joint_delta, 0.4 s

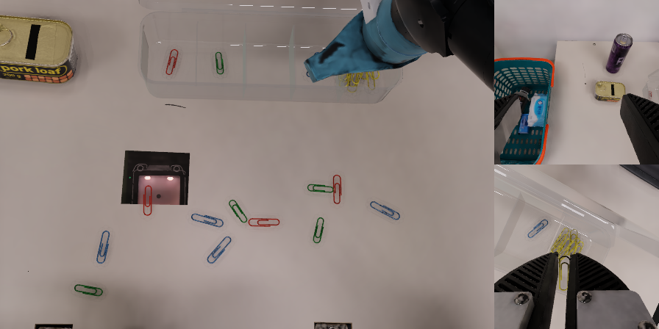R joints 20 93 -63 -11 45 1, 357 -184 85, 36 0 -93, 42 -89 16, 10. L joints -1 42 -69 0 68 0, 213 290 338, 80 0 -60, 1 -100 2, 94. Camera 7 -11 699, 34 -7 -94, -1 -100 7

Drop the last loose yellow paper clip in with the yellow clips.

R493496491496498495496
